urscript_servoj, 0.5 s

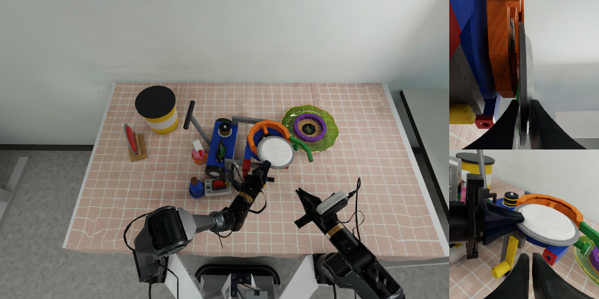R joints 33 24 -14 -23 6 11, 193 -178 222, 84 49 -24, 54 -82 22, 3. L joints -64 108 -49 -38 -61 -70, 306 -90 174, 83 -56 -3, 1 -3 100, 7. Camera -42 36 947, 47 2 -88, 1 -100 -2
servoj([0.5844, 0.4208, -0.2362, -0.4021, 0.1097, 0.1913]) # right
rq_move(248) # right
servoj([-1.1206, 1.8935, -0.8571, -0.6606, -1.0601, -1.2285]) # left
rq_move(237) # left

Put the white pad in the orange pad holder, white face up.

servoj([0.5373, 0.6538, -0.1990, -0.3946, -0.2678, -0.2443]) # right
rq_move(246) # right
servoj([-1.1201, 1.8895, -0.8505, -0.6690, -1.0566, -1.2380]) # left
rq_move(205) # left
